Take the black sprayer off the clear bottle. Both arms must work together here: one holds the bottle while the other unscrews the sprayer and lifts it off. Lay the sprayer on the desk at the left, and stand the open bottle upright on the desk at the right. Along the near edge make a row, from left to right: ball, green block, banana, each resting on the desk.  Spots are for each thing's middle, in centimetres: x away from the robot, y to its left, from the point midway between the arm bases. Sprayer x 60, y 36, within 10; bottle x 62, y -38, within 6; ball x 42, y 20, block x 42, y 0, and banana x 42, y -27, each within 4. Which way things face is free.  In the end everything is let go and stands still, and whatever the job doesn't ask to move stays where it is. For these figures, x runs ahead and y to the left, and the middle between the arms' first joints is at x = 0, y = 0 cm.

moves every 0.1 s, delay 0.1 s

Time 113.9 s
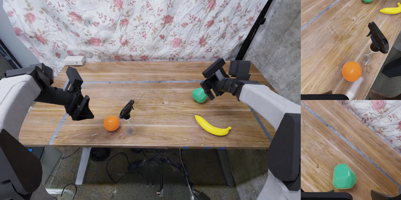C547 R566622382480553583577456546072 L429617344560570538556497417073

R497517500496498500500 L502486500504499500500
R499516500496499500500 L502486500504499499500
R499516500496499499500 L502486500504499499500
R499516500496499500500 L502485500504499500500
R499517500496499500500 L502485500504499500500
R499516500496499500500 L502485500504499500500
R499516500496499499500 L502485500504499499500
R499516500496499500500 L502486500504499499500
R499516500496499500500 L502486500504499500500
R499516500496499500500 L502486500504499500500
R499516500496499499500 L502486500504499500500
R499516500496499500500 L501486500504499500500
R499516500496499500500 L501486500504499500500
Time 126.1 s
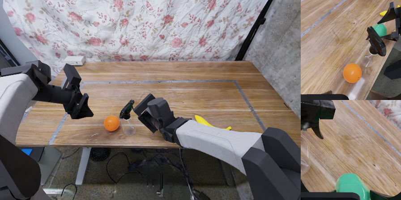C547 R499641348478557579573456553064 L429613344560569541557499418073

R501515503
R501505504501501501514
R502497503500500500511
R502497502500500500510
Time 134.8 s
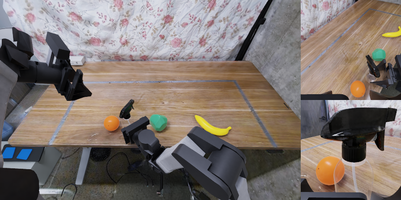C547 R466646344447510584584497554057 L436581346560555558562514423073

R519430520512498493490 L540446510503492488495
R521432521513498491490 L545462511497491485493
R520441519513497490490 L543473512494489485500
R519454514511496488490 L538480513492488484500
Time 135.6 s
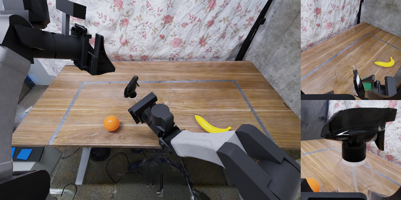C547 R478621355445506583580474555057 L460564348564544563572496431066

R514457510510497492490 L525491510495492491500
R517461512512497491490 L519506507493491494500
R521469514513496488490 L516520503490491496500
R520477513511496488490 L513525501490492497500
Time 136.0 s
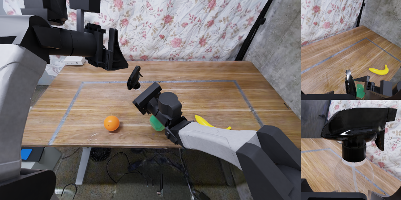C547 R484612360444504582575461553057 L468566350563546563575485436066

R522492515511496487490 L513529500490494498500
R520502514511496487490 L510527501492494499500
R518513515512495486490 L510527501492494500500
R513516512509496489490 L508519502495495500500
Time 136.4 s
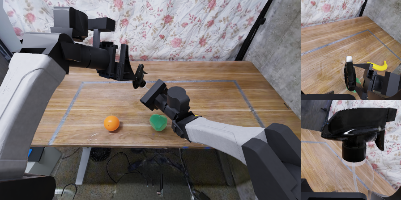C547 R493612365443505582568447551057 L473580349560555557578475442066

R515523513510496489490 L509521504495496500500
R517526513510495488490 L510526508494496500500
R520524515513495487490 L512532509493496500500
R516516512511496490490 L511527509494497500500
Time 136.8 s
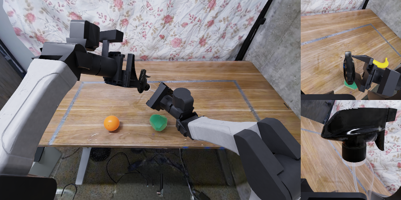C547 R499620371441507580560437549057 L476588349559560555579472446066

R513510512512496491490 L511527513495497500500
R510504511513496492490 L511524516496498500500
R509502512513496493490 L511522516497498500500
R508502512512496494490 L511521515
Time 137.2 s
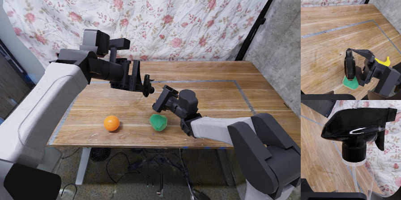C547 R504625374439507579552428546057 L479595352558563552580469448066

R506498509510498496490 L508515511
R504496508509498497490 L507511509
R501494507509498498490 L506509509
R502495507509498498490 L507509509
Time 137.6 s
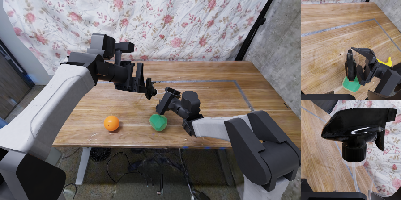C547 R507627376438506578548424544057 L481597354558563552580469449066

R502495505507499499490 L505507507
R501493503506499499490 L503504504
R499490501505500500490 L501499502500499500500
R498491500504500501490 L501497501
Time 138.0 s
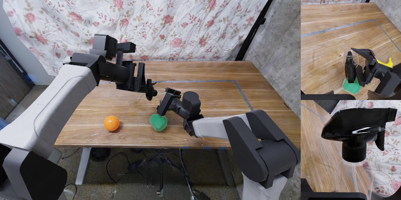C547 R508628377438506578546422542057 L481598355558563552580469449066

R498491500504500501490 L501497501
R499491501504500501490 L501497501
R499491501504500501490 L501497501
R499491501504500501490 L501497501
R498491501504500501490 L501497501
R498491501504500501490 L501497501
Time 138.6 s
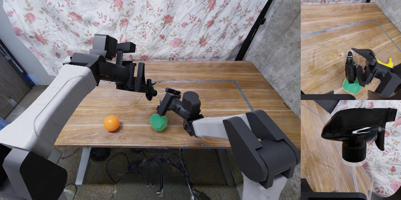C547 R508628377438506578546422542057 L481598355557563553581469450066

R499491501504500501490 L501497501
R499492501504500501490 L501497501
R499492501504500501490
R499492500503500501490
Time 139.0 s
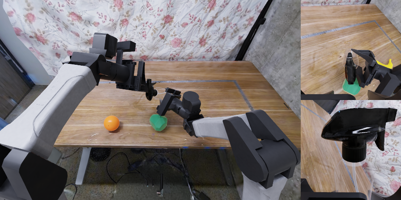C547 R508627377438505578546422542057 L482597355557562554581469449066

R499493501503500501490 L500503499
R499493500503500501490 L500503499
R499493500503500501490 L500503499
R499493500503500501490 L500503499
R499493500503500501490 L500503499
R499493501503500501490 L500503499
R500494500 L500503499
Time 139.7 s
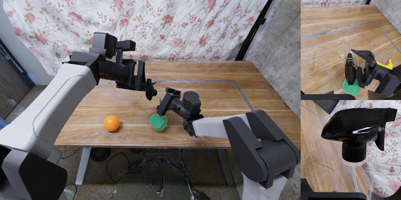C547 R508627377438504578546421541057 L482597355557562554581469449066

R500496500 L500503500
R500497500 L500503500
L500502500
L500502500
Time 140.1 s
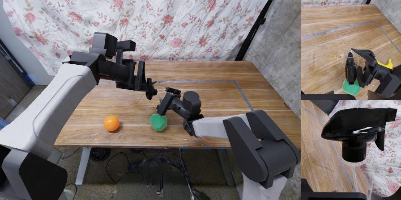C547 R508626377438503578547421540057 L482597355557562553581469449066

L500502500
L505510503499501499500
L510517505497502498500
L517525511497502497500
L522532516496502496500
L525530522499501496500
L525525526501500496500
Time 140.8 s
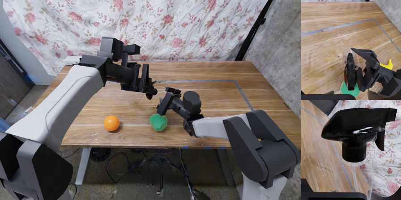C547 R508626377438502578547421540057 L487604359559564550580466450066

L522519524503499496500
L519515522503499497500
L512508518504499498500
L508505515503499499500
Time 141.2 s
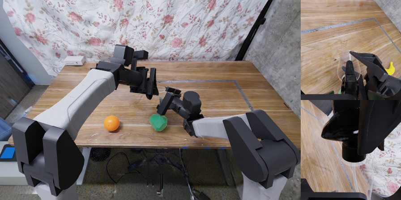C547 R508626377438502578547421540057 L493611363560563549579464450066

L504500511504499499460
L502496509504499499460
L502494508504500498460
L501495507503500499477
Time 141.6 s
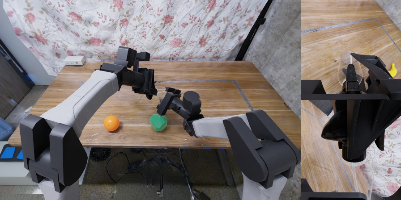C547 R508626377438502578547421539057 L494612365560563550579464451029

L502495506503500498480
L502495506503500498480
L502495506503500498480
L502495506499496495490
